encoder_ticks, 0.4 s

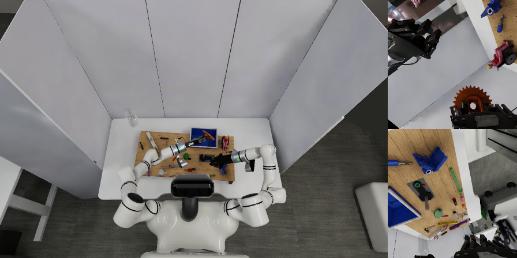R joints 20 97 -73 -91 -93 -102 312, 294 -118 297, 4 78 -63, -93 25 25, 14. L joints -43 -108 132 45 0 45 -278, 446 -84 309, 41 -91 -1, 51 24 -83, 35. Camera -162 13 1510, 48 -2 -87, -1 -100 2
2273,3152,1217,1014,991,886,5599,14,1559,824,3556,2561,2049,2556,-1116,35

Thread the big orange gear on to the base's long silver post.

2273,3152,1216,1014,991,886,5599,13,1488,833,3548,2494,2102,2578,-1010,0
